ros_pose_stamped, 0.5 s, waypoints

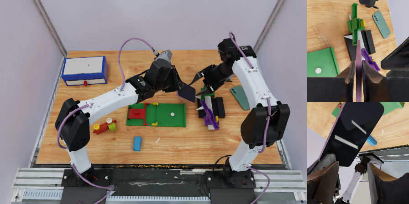R 316 -155 233, 13 49 -86, -75 -52 -41, 45. L 344 -96 229, 64 -58 -50, -27 -78 56, 8. Camera -196 -4 958, 52 2 -85, 1 -100 -2
right_pose: {position: {x: 0.3161, y: -0.1549, z: 0.2331}, orientation: {x: -0.871, y: 0.416, z: 0.048, w: 0.258}}
right_gripper: {position: 0.0451}
left_pose: {position: {x: 0.3440, y: -0.0957, z: 0.2287}, orientation: {x: 0.865, y: -0.010, z: 0.376, w: 0.330}}
left_gripper: {position: 0.0076}

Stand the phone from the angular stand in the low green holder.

right_pose: {position: {x: 0.3161, y: -0.1401, z: 0.2313}, orientation: {x: -0.952, y: 0.260, z: 0.006, w: 0.161}}
right_gripper: {position: 0.0446}
left_gripper: {position: 0.0001}
